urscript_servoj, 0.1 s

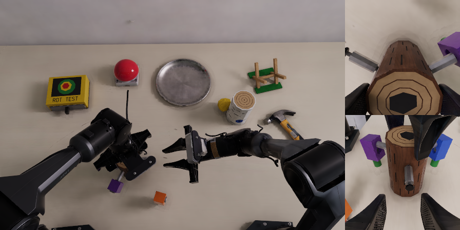R joints 18 110 -42 -82 -59 30, 227 14 107, -6 91 -40, 100 7 1, 35. L joints -37 95 -61 -2 63 111, 226 130 116, -2 1 -100, -56 83 2, 70. Camera 1 1 876, 43 0 -90, -2 -100 0
servoj([0.3159, 1.9171, -0.7347, -1.4348, -1.0255, 0.5198]) # right
rq_move(164) # right
servoj([-0.6450, 1.6642, -1.0695, -0.0373, 1.1049, 1.9339]) # left
rq_move(76) # left

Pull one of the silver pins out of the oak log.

servoj([0.3093, 1.9520, -0.7788, -1.4589, -1.0290, 0.5344]) # right
rq_move(168) # right
servoj([-0.6449, 1.6671, -1.0604, -0.0395, 1.0852, 1.9257]) # left
rq_move(127) # left
